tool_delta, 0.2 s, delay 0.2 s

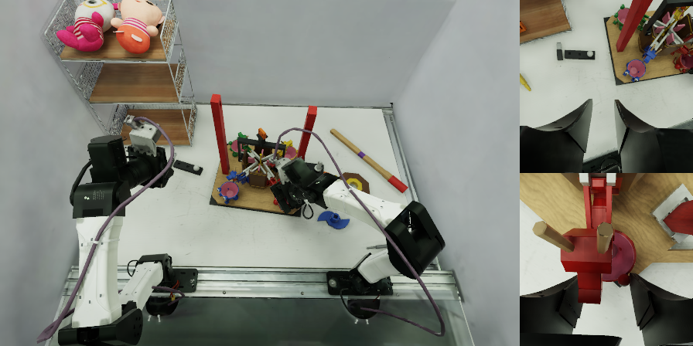R 123 881 411, -30 87 40, 80 1 60, 56. L -238 658 398, 31 56 76, 94 -10 -32, 30. Camera 953, 2 86 51, 100 -3 0

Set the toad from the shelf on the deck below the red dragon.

R496500503500500499460 L500500500500500500499
